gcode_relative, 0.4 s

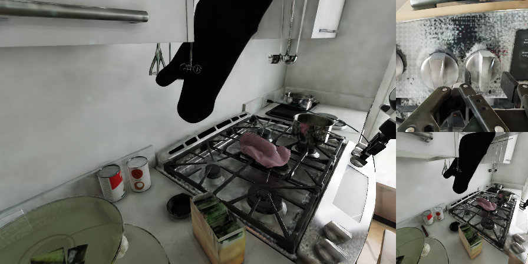R 290 -403 66, 35 4 -93, -8 100 1, 42. Camera 274 561 503, 65 -62 -43, -69 -72 -1

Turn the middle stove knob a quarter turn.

G91 G1 X0.1 Y0.2 Z-0.8 A0.0 B0.0 C0.0 S41.8
